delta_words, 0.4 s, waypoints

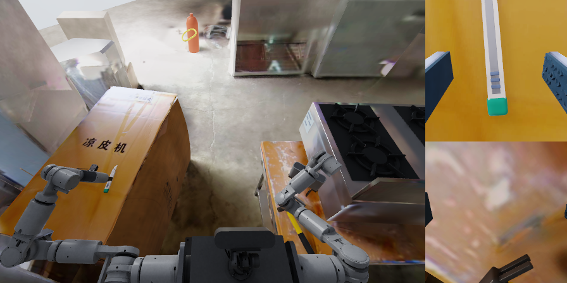R 488 1050 492, 2 100 -6, 77 -5 -64, 94. L -556 884 476, 4 91 42, 99 0 -11, 62. Camera 1106, 0 78 63, 100 0 0

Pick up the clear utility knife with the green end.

R right 0 tipaway 0 L left 2 down 57 near 2 tipaway 0 close 20
